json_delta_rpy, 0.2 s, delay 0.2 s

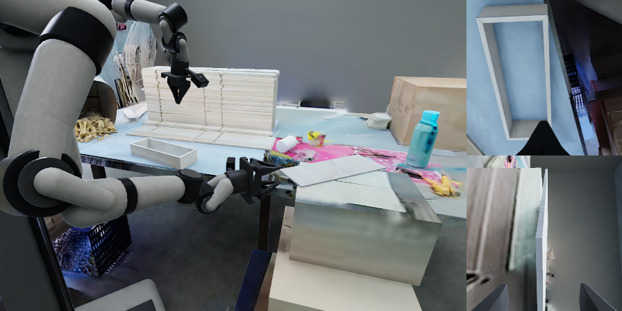R 445 -264 132, 99 -15 -2, 2 0 100, 41. L 349 145 261, -8 16 -98, -91 -41 1, 0. Camera 31 -720 440, 49 78 -39, 85 -53 0

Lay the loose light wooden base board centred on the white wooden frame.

{"right": {"position": {"x": 14.8, "y": -3.5, "z": 4.0}, "rotation": {"roll": -0.2, "pitch": -0.2, "yaw": 0.1}, "grip": 0.29}, "left": {"rotation": {"roll": 0.1, "pitch": 0.1, "yaw": 0.1}}}
